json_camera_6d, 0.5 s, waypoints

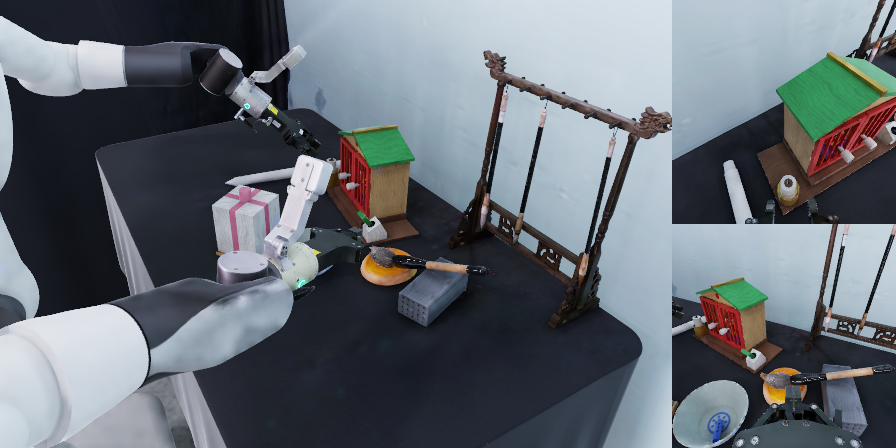R 29 17 847, 56 -26 79, 82 30 -48, 0. L -54 -175 1239, 76 58 28, -10 53 -84, 39. Camera 621, 0 -84 -54
{"right": {"position": [0.029, 0.017, 0.847], "rotation": [0.116, -0.918, -0.379, 0.820, 0.304, -0.485], "gripper": 0.000}, "left": {"position": [-0.054, -0.175, 1.239], "rotation": [0.638, -0.615, -0.462, -0.096, 0.533, -0.841], "gripper": 0.039}}

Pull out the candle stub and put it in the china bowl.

{"right": {"position": [0.030, 0.017, 0.846], "rotation": [0.117, -0.918, -0.379, 0.820, 0.304, -0.485], "gripper": 0.000}, "left": {"position": [-0.016, -0.148, 1.254], "rotation": [0.638, -0.616, -0.462, -0.095, 0.533, -0.841], "gripper": 0.040}}
